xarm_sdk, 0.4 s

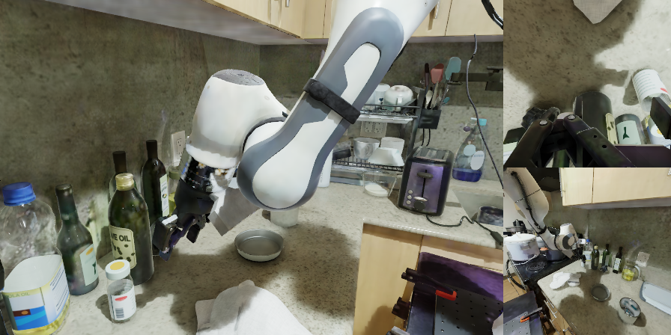R 593 221 142, 39 2 -92, -1 100 2, 69. Camera 214 579 471, 50 -81 -31, -85 -53 2
arm.set_servo_cartesian([593.4, 220.9, 142.3, 179.0, 22.8, -179.7])
arm.set_gripper_position(657)

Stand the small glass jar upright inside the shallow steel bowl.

arm.set_servo_cartesian([617.7, 272.8, 139.5, 180.2, 26.2, -180.1])
arm.set_gripper_position(720)
